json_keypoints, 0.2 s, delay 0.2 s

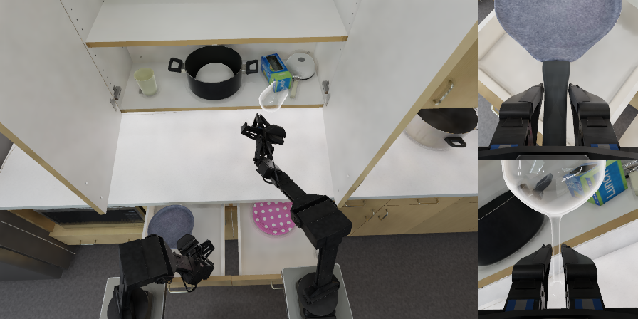R 601 -163 403, 100 -6 -2, -6 -89 -44, 10. L 195 136 95, 52 39 -76, 60 -80 -1, 28. Camera -86 -48 1179, 54 -3 -84, -7 -100 -1
{"right": {"points": [481.6, -155.6, 405.5, 602.3, -149.5, 409.6, 600.4, -176.2, 396.4]}, "left": {"points": [133.3, 89.1, 186.1, 209.4, 117.2, 94.5, 180.8, 155.5, 95.0]}}

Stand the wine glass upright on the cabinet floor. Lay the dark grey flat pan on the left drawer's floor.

{"right": {"points": [497.1, -152.4, 438.2, 617.5, -150.3, 438.2, 616.2, -170.0, 434.8]}, "left": {"points": [133.3, 89.1, 186.1, 201.1, 128.3, 94.7, 189.1, 144.4, 94.9]}}
